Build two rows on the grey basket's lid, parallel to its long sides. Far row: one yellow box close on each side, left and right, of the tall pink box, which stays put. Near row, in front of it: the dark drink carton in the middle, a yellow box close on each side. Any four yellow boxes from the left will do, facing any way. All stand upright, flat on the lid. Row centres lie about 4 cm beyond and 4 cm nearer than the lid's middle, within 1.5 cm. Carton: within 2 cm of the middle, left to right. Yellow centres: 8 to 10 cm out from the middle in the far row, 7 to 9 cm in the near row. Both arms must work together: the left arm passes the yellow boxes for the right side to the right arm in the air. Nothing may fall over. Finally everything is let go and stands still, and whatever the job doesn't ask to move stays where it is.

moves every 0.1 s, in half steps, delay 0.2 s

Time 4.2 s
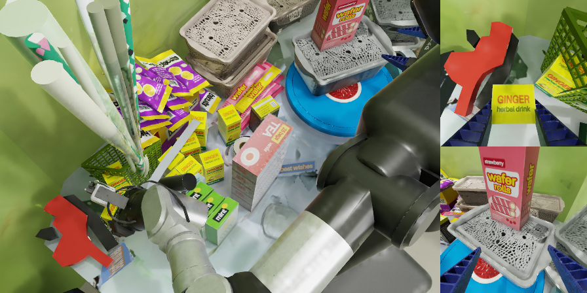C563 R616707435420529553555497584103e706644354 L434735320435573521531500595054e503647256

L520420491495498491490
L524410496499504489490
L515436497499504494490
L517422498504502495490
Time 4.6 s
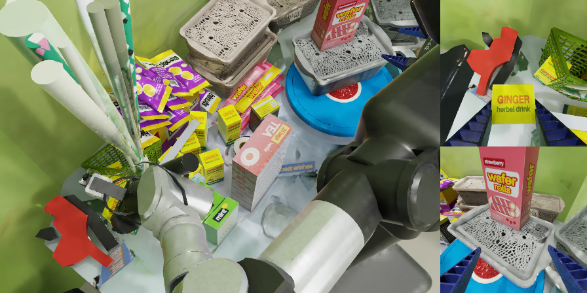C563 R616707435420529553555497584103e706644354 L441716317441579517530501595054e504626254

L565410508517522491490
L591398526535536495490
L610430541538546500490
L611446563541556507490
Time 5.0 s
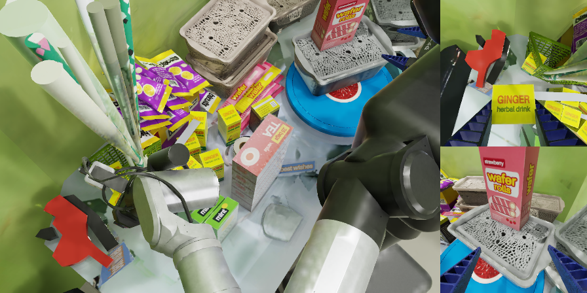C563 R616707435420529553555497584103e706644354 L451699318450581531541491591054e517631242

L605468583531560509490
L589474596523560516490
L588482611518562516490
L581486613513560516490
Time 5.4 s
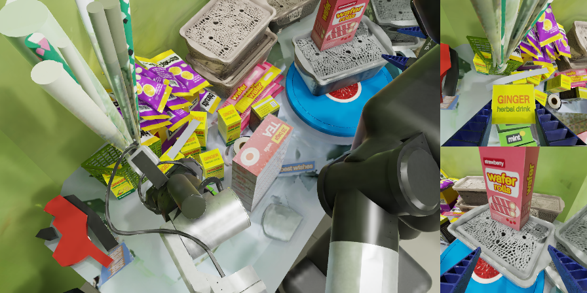C563 R616707435420529553555497584103e706644354 L474689332468567567576476560054e533641234

L580488617508564516490
L576492616505564517490
L570494617502562517490
L566496616499560517490
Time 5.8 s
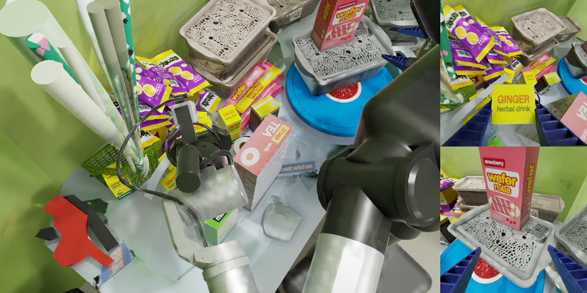C563 R616707435420529553555497584103e706644354 L491686356496559581597483517054e520641241

L552496595499548514490
L537498573498536512490
L535500566498532509490
L526498551498524506490e465558557
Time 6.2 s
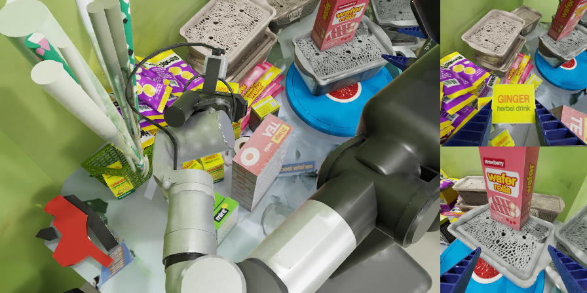C563 R616707435420529553555497584103e706644354 L506686379524560577597494475054e497631263

L537496565499532507490e463580583
L558496592497544510490
L574494612497552510490
L580494617498552509490
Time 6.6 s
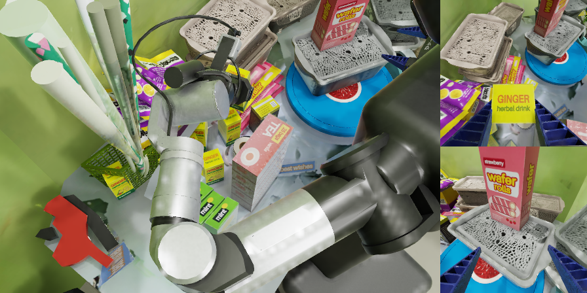C563 R616707435420529553555497584103e706644354 L512687390536563569589498455054e491640278

L580500612495548509490
L585504606494544508490
L587506602495538506490e559504667
L592510596496532505490e577500648
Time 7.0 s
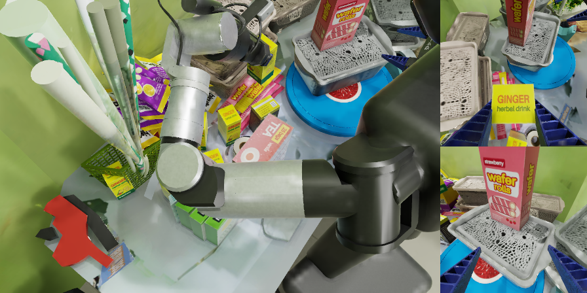C563 R616707435420529553555497584103e706644354 L530687413554568549566501425054e491650315

L600510590496528502490
L600516580496518502490
L599520568496512502490
L577516548499506502490
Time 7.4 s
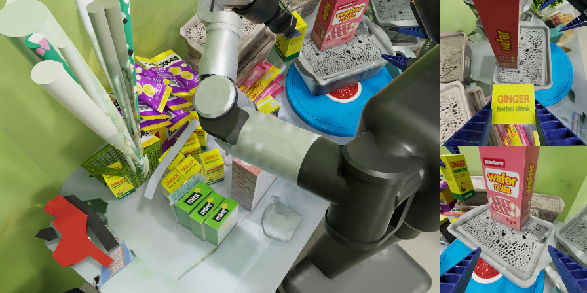C563 R616707435420529553555497584103e706644354 L552690432562571533546501411054e506649345

L555510533
L524506519
L508502506
L495500503
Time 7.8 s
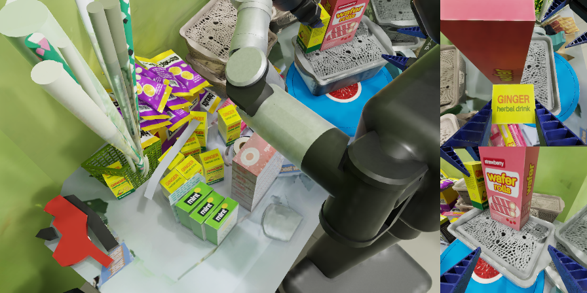C563 R616707435420529553555497584103e706644354 L567693441563572529542500409054e518647357

hold
hold
hold
hold
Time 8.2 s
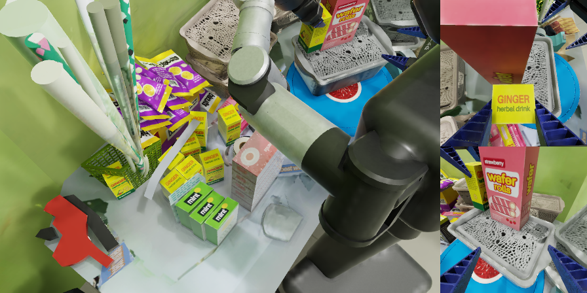C563 R616707435420529553555497584103e706644354 L567693442563572530542500409054e520648357

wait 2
L506512502500502500490
L513526503
L514532501
L508532499
L504524498
L504518498
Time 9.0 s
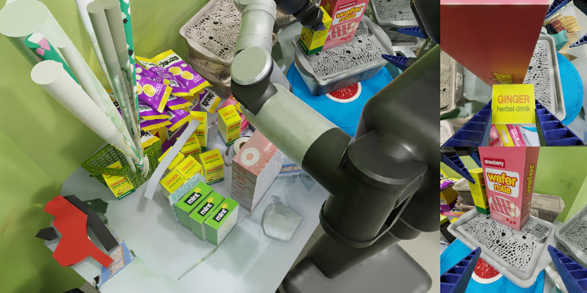C563 R616707435420529553555497584103e706644354 L568697443563572529542501409054e521649358

L503510500
L504504498
L504502498
L504502498
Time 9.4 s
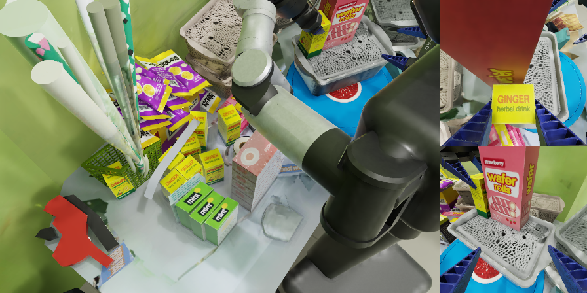C563 R616707435420529553555497584103e706644354 L568700443563572529542500409054e521650358

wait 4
L503502500500500500514
L500504500500500500513
L479488491500500500509
L460472483
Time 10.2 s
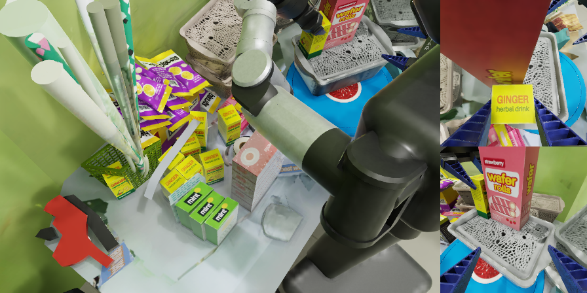C563 R616707435420529553555497584103e706644354 L569700442563572529542500409065e520650357

L426450477499494502500
L410440472499490502500
L386444486501478506500
L376454496501470508500
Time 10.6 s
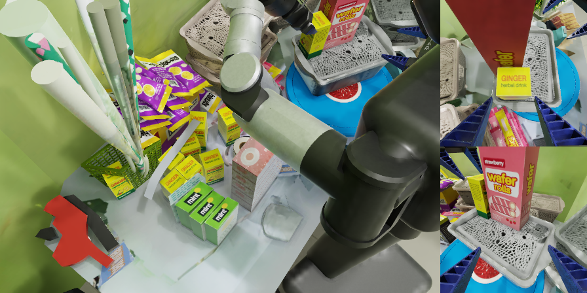C563 R616707435420529553555497584103e706644354 L558693439562572530544500410066e514648354

L370484522498456512500
L372510549497444513500
L386540560496436512500
L395554562494430511500
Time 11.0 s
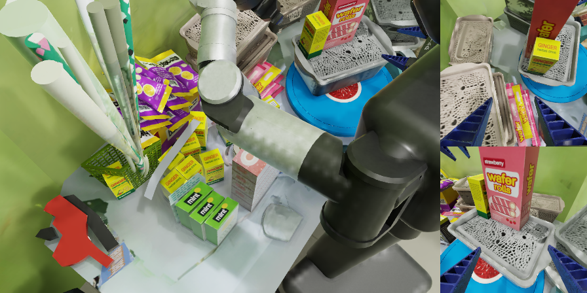C563 R616707435420529553555497584103e706644354 L532687441546576545567503426066e506643347

L413568526489432507500
L423572490488434503500e492534484
L445574434486442499500e464546449
L475566393485448493500
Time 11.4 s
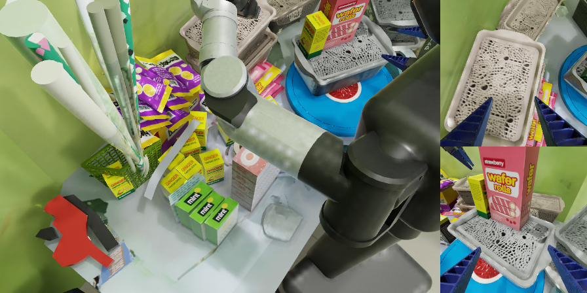C563 R616707435420529553555497584103e706644354 L508701450509582556597505476066e504645345

L490556374484460495500
L505550371484470495500
L506546370484470495500
L506546367484470495500
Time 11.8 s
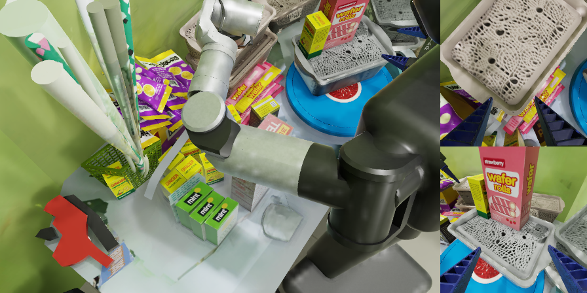C563 R616707435420529553555497584103e706644354 L504712429497587549600499508066e497652333

L505546374484464498500e486534430
L505548381484458500500e498540442
L510538413491472498500
L504532440494484501500
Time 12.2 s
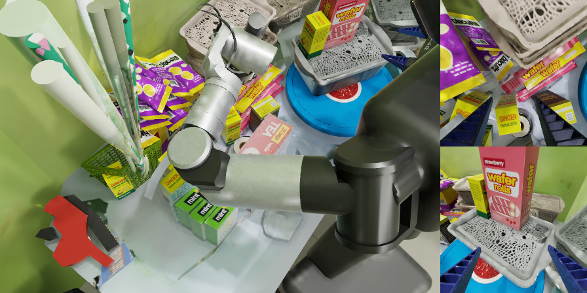C563 R616707435420529553555497584103e706644354 L505722402488592536594499535066e492657318

L499518469499492502500
L500506487
L496498499
hold
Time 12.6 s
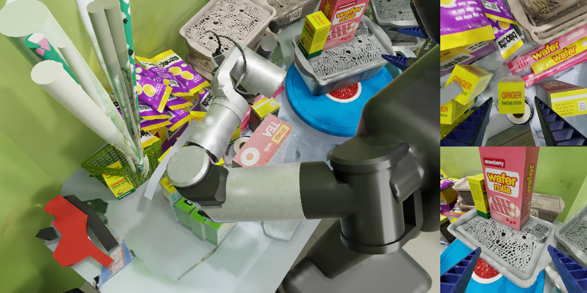C563 R616707435420529553555497584103e706644354 L506727392484593532589500545066e492661312

hold
L497516498
L497534495
L499546492
L502546497
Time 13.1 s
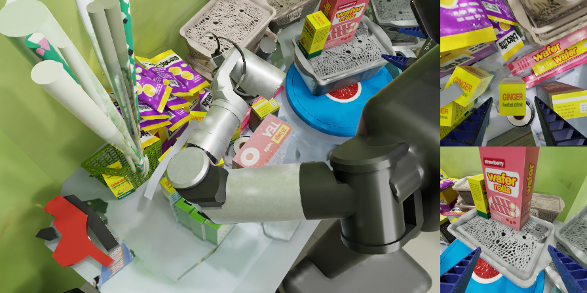C563 R616707435420529553555497584103e706644354 L506729392484593533589500545066e492661311

L502540497
L502536497
L501520498497500500469
L502506497497500500469
